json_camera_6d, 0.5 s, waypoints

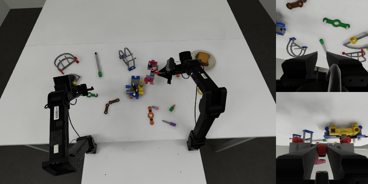R 135 -116 985, -80 11 59, -21 87 -45, 20. L -292 -16 858, 14 -20 97, -98 14 17, 21. Camera 908, -2 -49 -87
{"right": {"position": [0.135, -0.116, 0.985], "rotation": [0.560, 0.485, 0.672, -0.214, 0.868, -0.448], "gripper": 0.020}, "left": {"position": [-0.292, -0.016, 0.858], "rotation": [0.173, 0.970, 0.172, -0.976, 0.145, 0.165], "gripper": 0.021}}

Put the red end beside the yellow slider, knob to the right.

{"right": {"position": [0.129, -0.063, 0.978], "rotation": [0.524, 0.453, 0.721, -0.086, 0.870, -0.485], "gripper": 0.000}, "left": {"position": [-0.292, -0.016, 0.858], "rotation": [0.171, 0.970, 0.173, -0.976, 0.143, 0.164], "gripper": 0.021}}
